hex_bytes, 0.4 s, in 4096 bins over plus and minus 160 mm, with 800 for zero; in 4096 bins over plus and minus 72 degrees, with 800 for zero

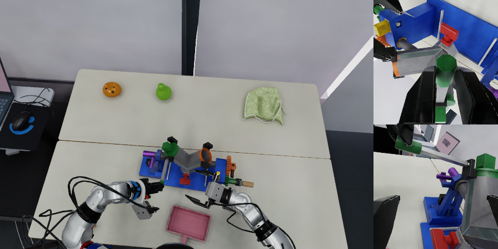R 21 899 252, -91 12 39, 35 -24 91, 81. L -86 883 237, 62 73 29, -77 64 3, 16. Camera 1109, 0 88 47, 100 0 0

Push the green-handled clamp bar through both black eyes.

8008008008008008000027947F483E8007FB7FEFFF
